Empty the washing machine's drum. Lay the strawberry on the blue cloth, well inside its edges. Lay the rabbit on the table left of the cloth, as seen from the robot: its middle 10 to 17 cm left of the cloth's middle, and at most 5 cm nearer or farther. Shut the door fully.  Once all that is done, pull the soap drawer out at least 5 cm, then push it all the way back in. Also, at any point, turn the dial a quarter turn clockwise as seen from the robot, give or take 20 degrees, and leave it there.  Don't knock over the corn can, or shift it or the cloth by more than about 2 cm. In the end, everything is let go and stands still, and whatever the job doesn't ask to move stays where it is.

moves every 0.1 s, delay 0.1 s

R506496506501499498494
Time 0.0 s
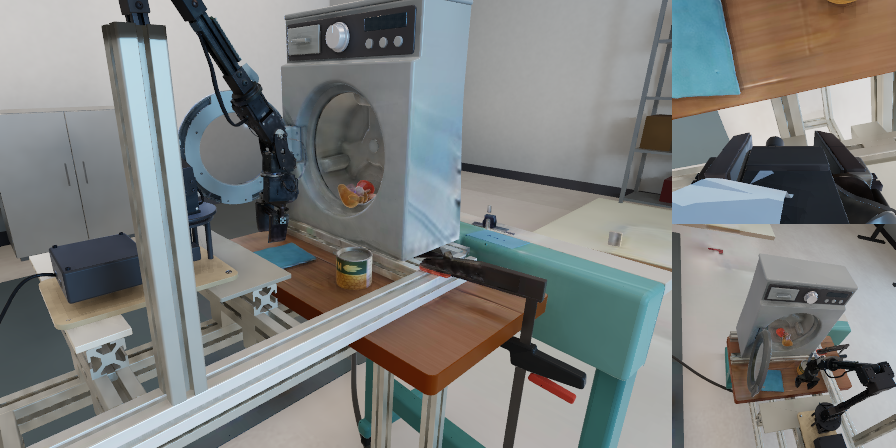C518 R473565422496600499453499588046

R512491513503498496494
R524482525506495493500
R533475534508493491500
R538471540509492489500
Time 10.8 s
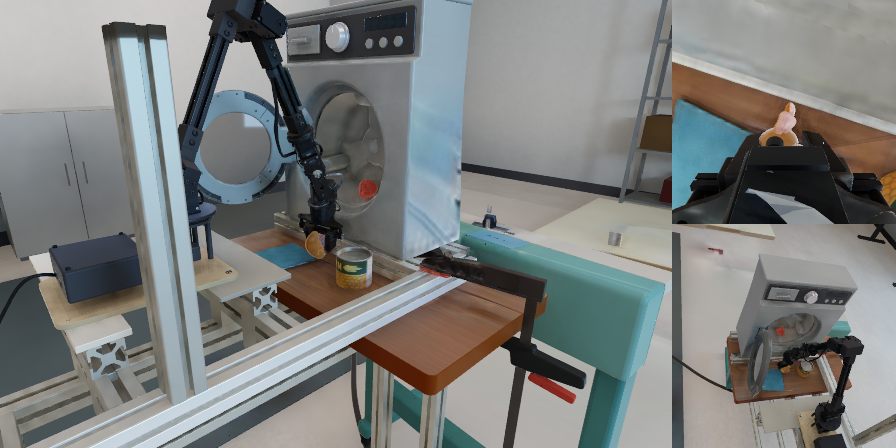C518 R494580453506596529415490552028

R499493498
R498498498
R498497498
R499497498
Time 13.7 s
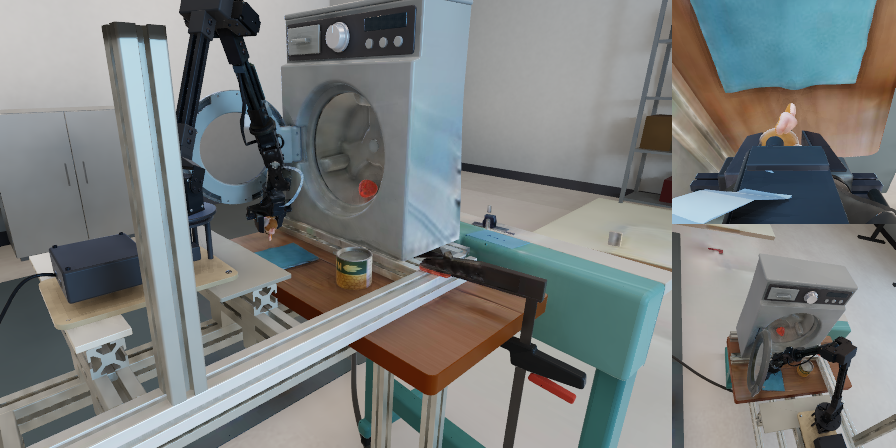C518 R463578470484592535590499544027

R484517510
R485518508
R487516507
R493509505499499499520
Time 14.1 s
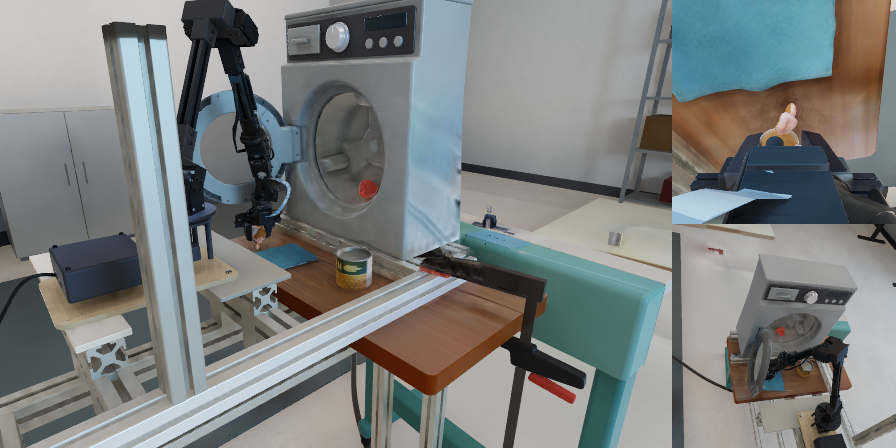C518 R457584471484592535591501541026

R495507502499498499522
R496506500499498499518
R499503502
R500502502
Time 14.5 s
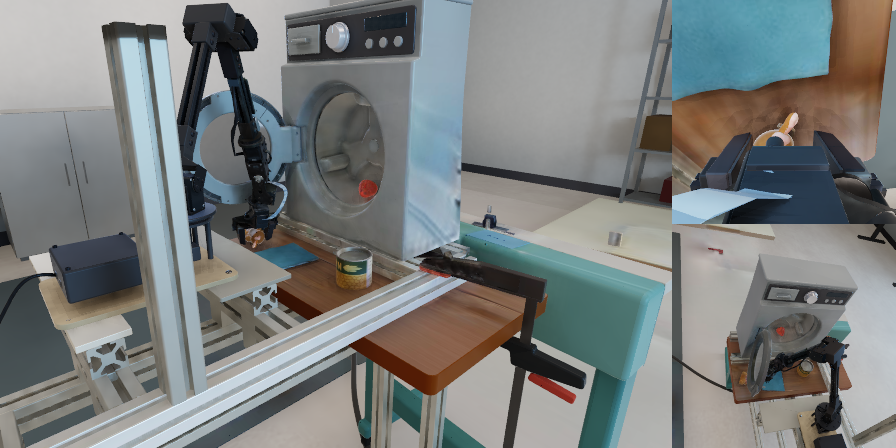C518 R456585471483593533591502542045

R500502502
R500502501
hold
hold
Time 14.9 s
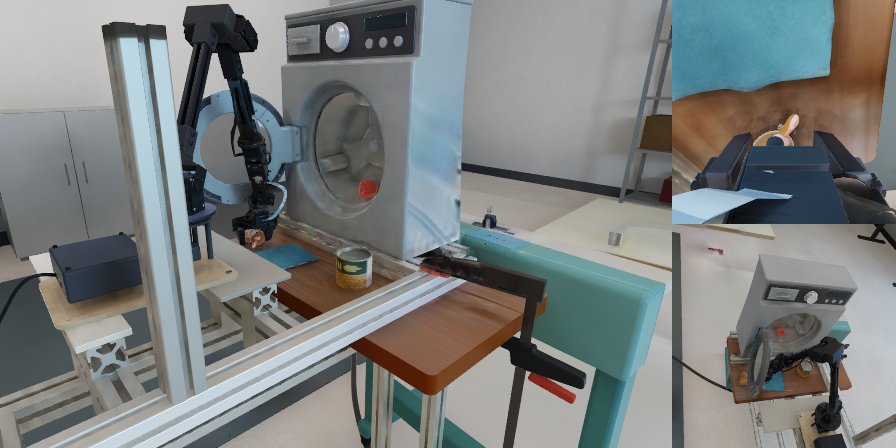C518 R456586471483593533591501542045

hold
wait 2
R503490495
R506480490
R514469485500495497500
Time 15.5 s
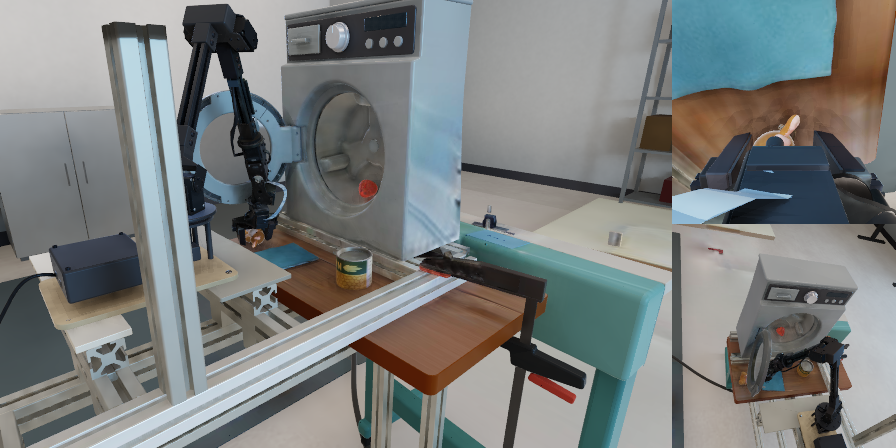C518 R457583472485593534590499544045

R521463480499489493500
R527466481499480487500
R530471484499473482500
R531476484498471481500
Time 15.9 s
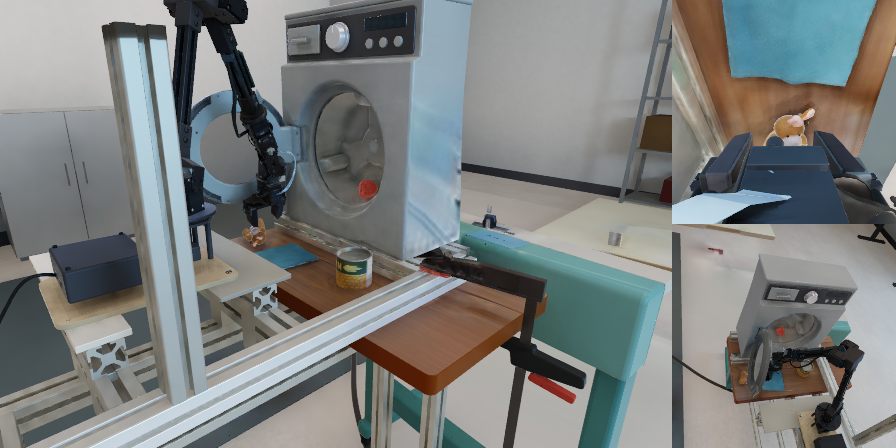C518 R466571465493596529570484569045

R531476485497470481500
R531476485497469480500
R531476485498469480500
R532476485498470480500
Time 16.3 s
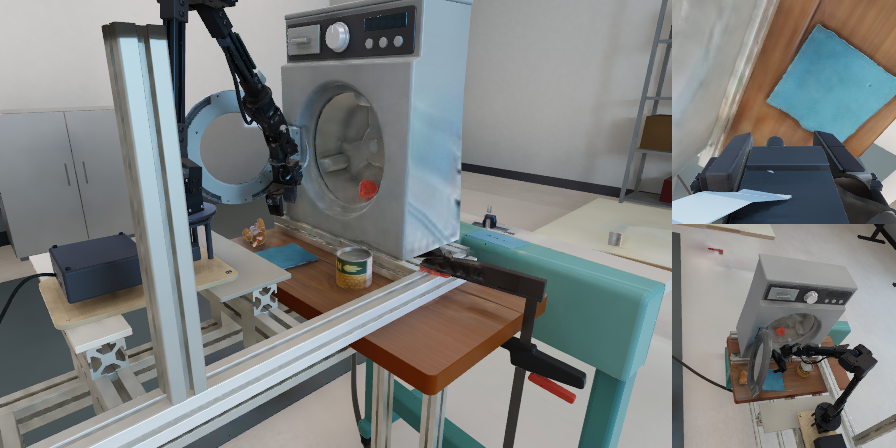C518 R478562460509596525526474593045

R532476485497470480500
R532478487497470479500
R533480490497470479500
R532483496498475482500
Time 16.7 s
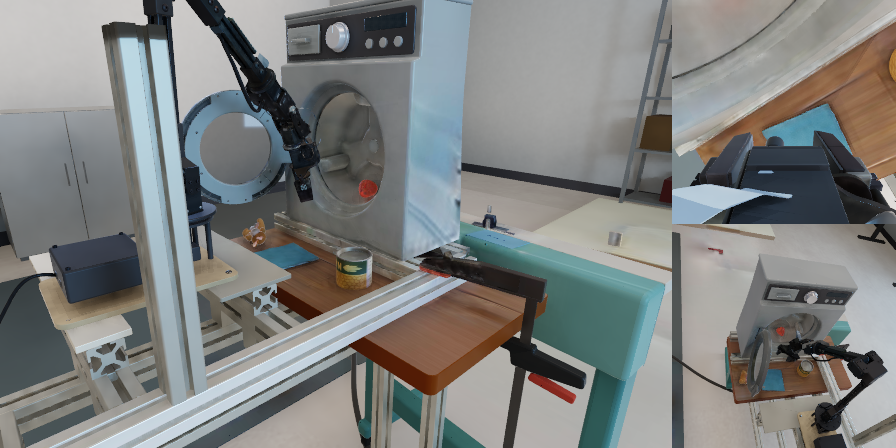C518 R490554456523593528472478594045

R531485501499480485500
R533489509499481486500
R536491515500482487500
R538497523499483488500
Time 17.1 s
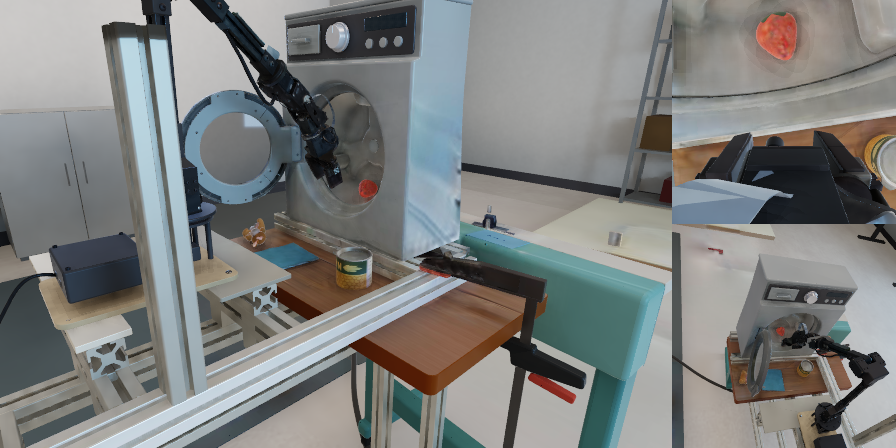C518 R502548461532587537440489579045

R539500528499484489500
R531502522499489492500
R522502514499494495500
R512502505499497497500
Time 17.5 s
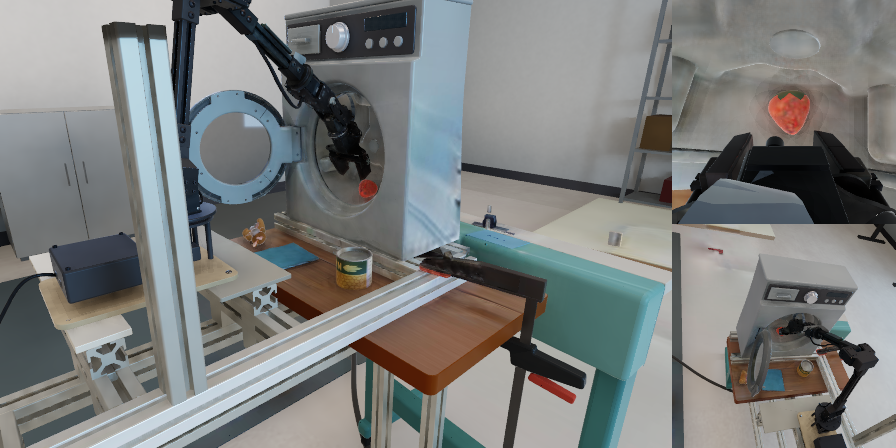C518 R513548471536583542425498566045

R506501500
R502501497
R503500497
R502501497
R502500498
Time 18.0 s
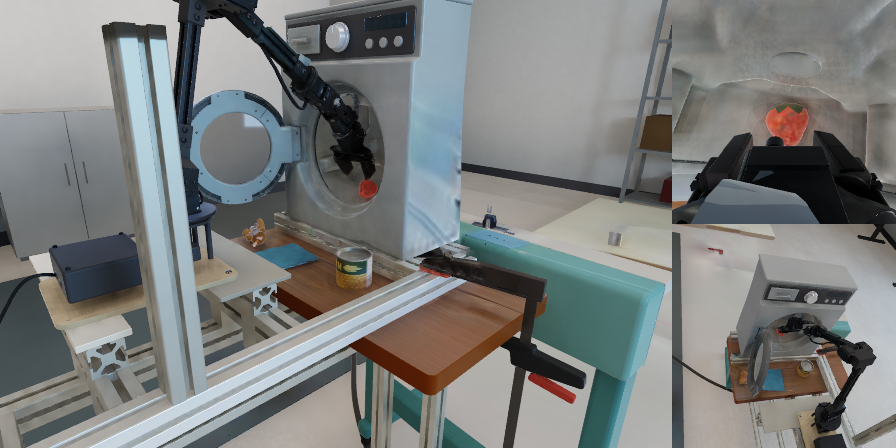C518 R514548472536583543425499566045

hold
hold
hold
hold
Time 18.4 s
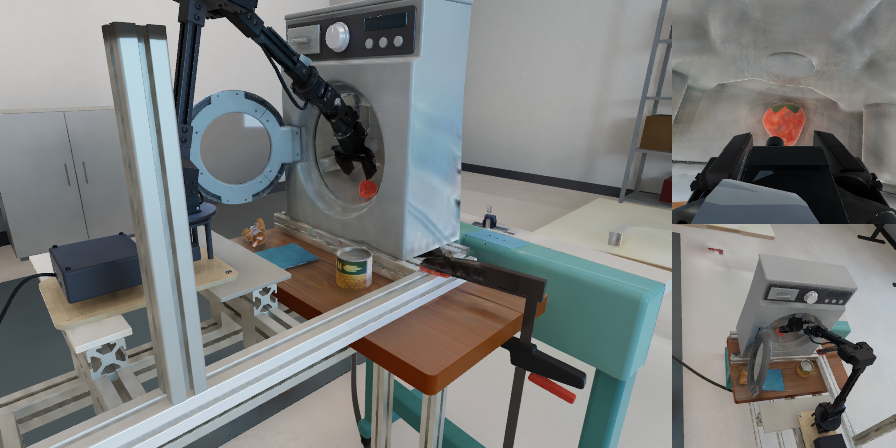C518 R515548471536583542425499566045

hold
R503507503
R506515506
R507519507
R507517507
R506514507
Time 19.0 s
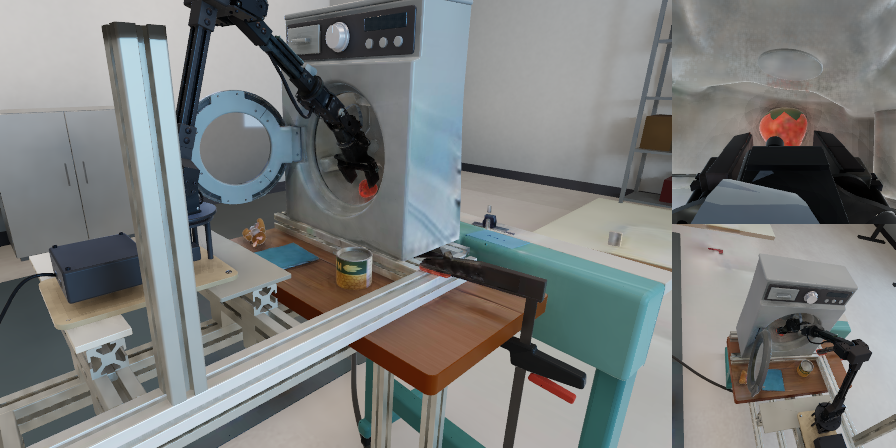C518 R517554474536583542425499566045

R506513507
R506512506
R505511506
R503507503500500501460
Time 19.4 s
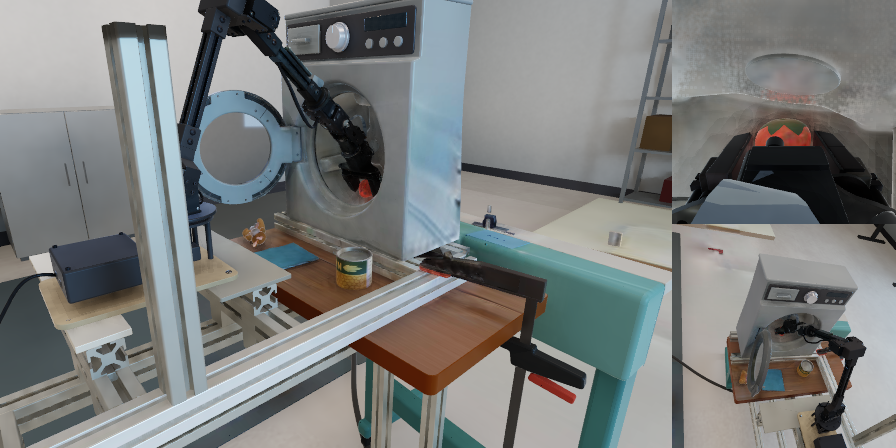C518 R519559476536583542425499566045

R501502502500500500460
R501500500500501500463
R500500501500500500464
R499501500500500501464
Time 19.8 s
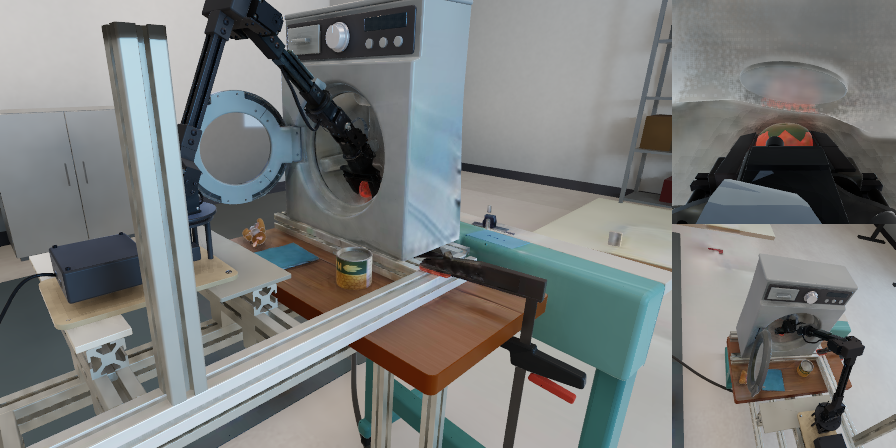C518 R519559476536583543425499566037

hold
R498493498
R497484496
R496481495
R496479495
R497486497
R498493499
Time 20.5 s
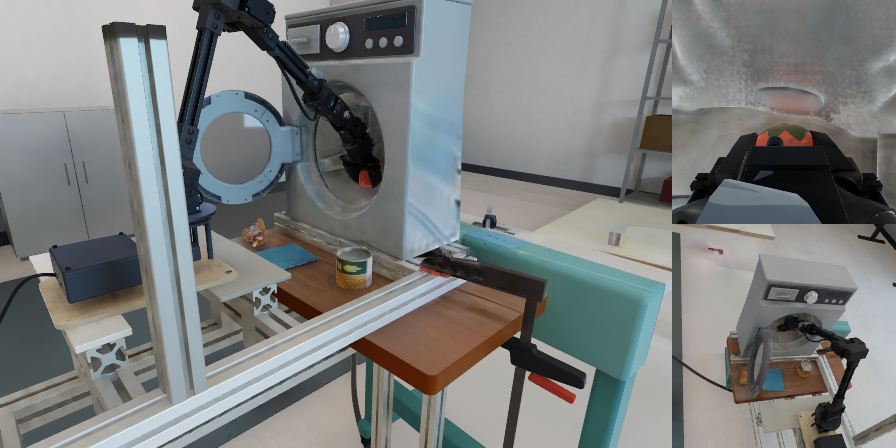C518 R519552476537582544425499566037

R498498499
R498497499
R498498499
R499498499
R499498499
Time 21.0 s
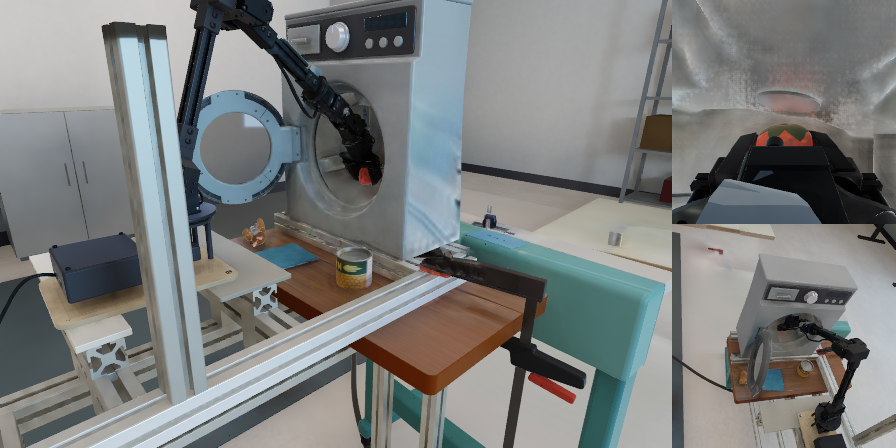C518 R519552476537582544425499566037

hold
hold
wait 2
R492500493
R485501487
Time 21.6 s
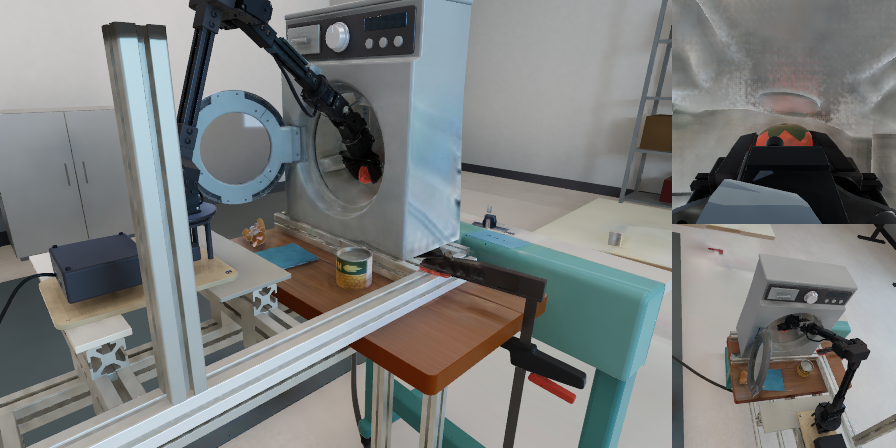C518 R518551474536583543425499566037

R473500477
R465498471
R464499471
R466500478
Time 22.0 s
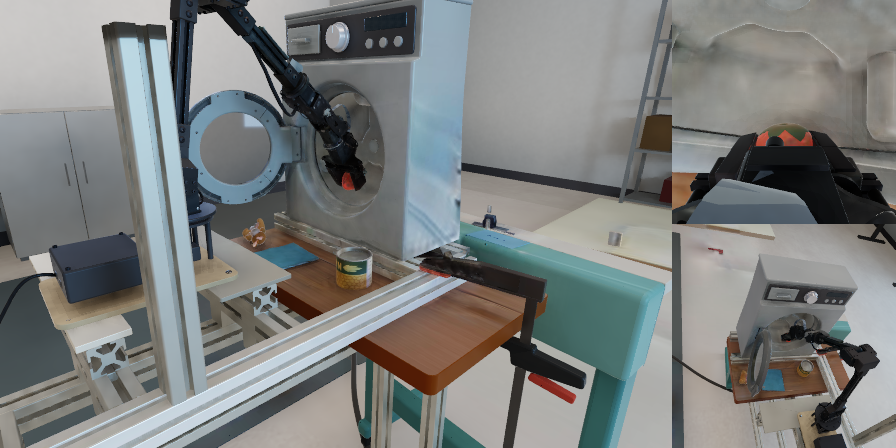C518 R506552463536583542426498568037

R469504484
R471507487
R472513491497495502490
R472516495494491504490
